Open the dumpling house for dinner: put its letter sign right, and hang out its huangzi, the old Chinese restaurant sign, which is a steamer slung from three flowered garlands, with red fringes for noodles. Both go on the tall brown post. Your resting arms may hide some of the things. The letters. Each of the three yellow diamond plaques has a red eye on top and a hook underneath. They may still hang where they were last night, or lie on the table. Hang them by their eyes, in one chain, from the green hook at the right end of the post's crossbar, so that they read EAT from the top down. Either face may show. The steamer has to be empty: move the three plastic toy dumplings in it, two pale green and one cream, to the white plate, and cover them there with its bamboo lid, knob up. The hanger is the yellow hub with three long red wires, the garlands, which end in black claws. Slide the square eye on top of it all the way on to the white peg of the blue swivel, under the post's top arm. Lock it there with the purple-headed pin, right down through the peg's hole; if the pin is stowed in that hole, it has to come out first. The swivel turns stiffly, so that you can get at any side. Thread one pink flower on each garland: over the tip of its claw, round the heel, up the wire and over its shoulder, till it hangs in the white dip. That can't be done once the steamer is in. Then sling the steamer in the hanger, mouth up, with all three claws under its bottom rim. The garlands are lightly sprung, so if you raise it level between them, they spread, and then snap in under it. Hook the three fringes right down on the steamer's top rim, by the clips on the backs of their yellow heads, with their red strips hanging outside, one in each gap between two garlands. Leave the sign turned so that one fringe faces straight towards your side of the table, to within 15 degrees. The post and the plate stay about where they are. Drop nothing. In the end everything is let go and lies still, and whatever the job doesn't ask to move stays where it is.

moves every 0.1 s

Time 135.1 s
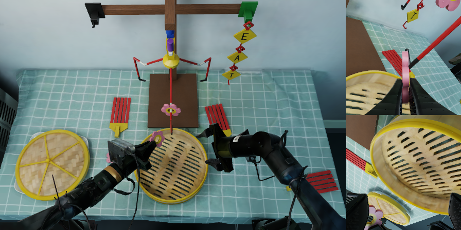C565 R519697311442578524527546416077 L478694322565521573570445454005

R503498502 L462487569534490519496
R503499503 L466490573532492520496
R503499502 L468489575531493520496
R503499502 L473493563525495516496
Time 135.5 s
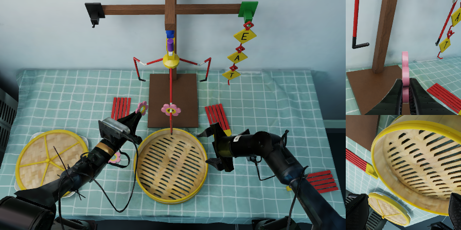C565 R520697312442578524527547416077 L466690346554506584583479448005

R502499501 L477496550518496512496
L487499528510498507496
L494501513505499503496
L498501505
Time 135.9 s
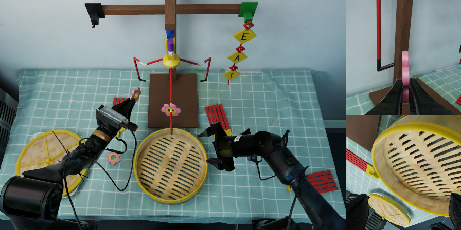C565 R520696312442578525527547416077 L462689355552500585585492448005

L499501503
L499501502
L500501502
L500501502
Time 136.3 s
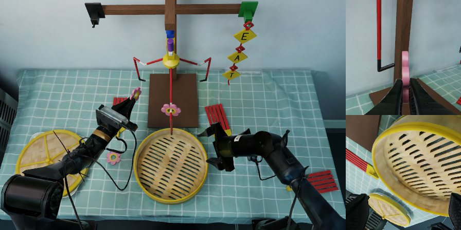C565 R520696312442578525527547416077 L462689355552500585585492448005

hold
hold
hold
hold
L504504509
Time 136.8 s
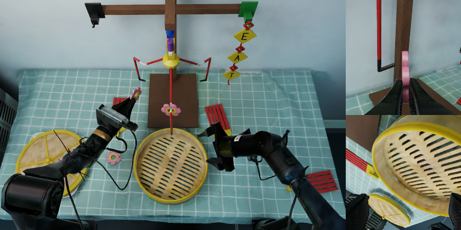C565 R520696312442578525527547416077 L462690356552500585585492448005

L508509518
L512511524
L513510523
L510506516
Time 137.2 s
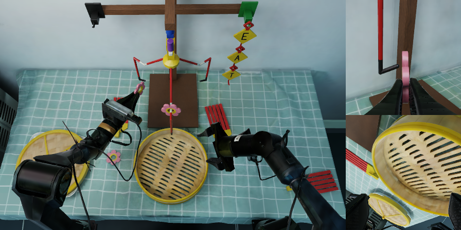C565 R520696312442578525527547416077 L465693363552500585585492448005

L509503513
L509502512
L509502511
L506503508
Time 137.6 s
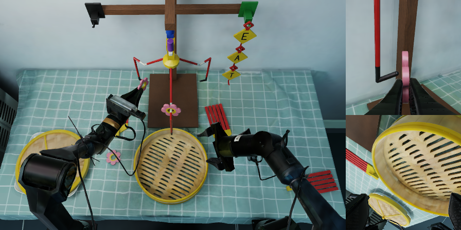C565 R520696312442578525527547416077 L468693367552498585585492448005

L505503506
L505503506
L506503507
L506502507
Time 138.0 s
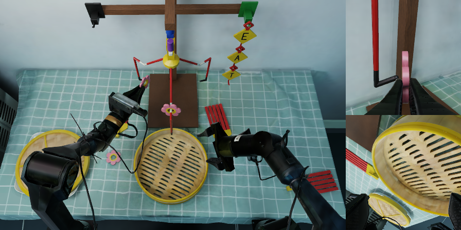C565 R520696312442578525527547416077 L469693369552498585585492448005

L506502507
L505502505
L503503503
L502503501
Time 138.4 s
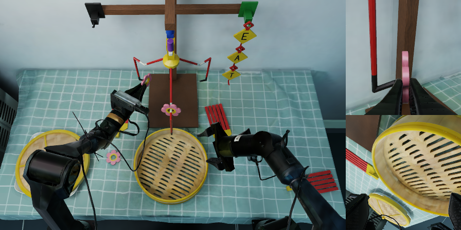C565 R520696312442578525527547416077 L470693371552498585585493448005

L501503500
L501502500
L501502500
hold
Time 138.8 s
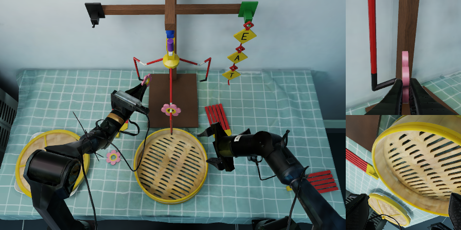C565 R520696312442578525527547416077 L470694371552500585585493448005

hold
hold
hold
hold
L500501500498500500496
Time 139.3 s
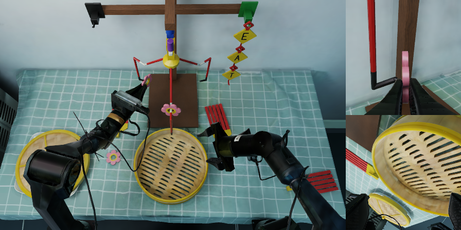C565 R520696312442578525527547416077 L470694371552500586585492448005

L500502500497500500496
L497503501496499501496
L495500502496498502496
L493498503496497503496
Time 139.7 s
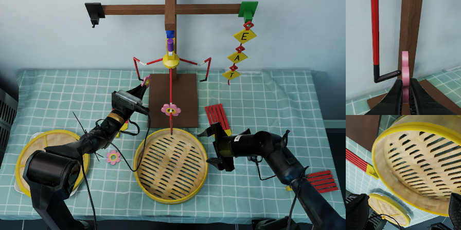C565 R520696312442578525527547416077 L470696372550506586586492450005

L493496504497497504496
L492497504499497505496
L492498505500497506496
L491499505501496507496
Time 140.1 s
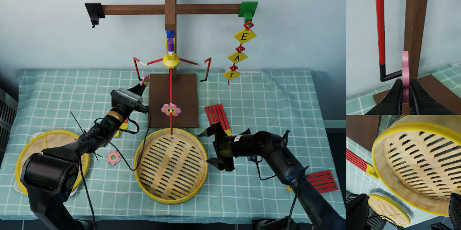C565 R520696312442578525527547416077 L468697373548511587588495453005

L491499505502496508496
L491500504503496508496
L493500503504497508496
L493499504505496512496
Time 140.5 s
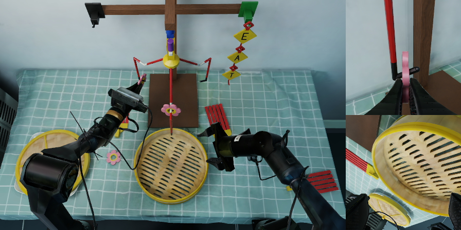C565 R520696312442578525527547416077 L465697374543512589590505456005

L492500504506495516496
L492498504508495520496
L494495503509496521496
L494494503510497522496
